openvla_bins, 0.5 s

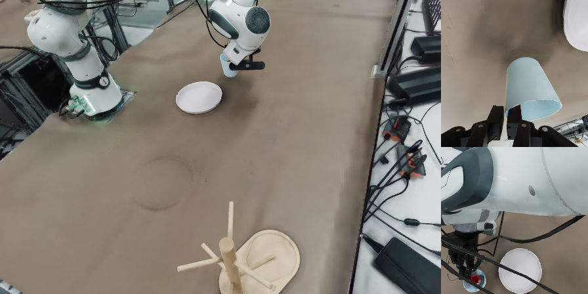R 72 -358 1140, -8 -6 99, -100 6 -8, 5. Camera 737, -12 -65 -75

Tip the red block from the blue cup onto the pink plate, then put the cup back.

92 141 86 105 144 50 0
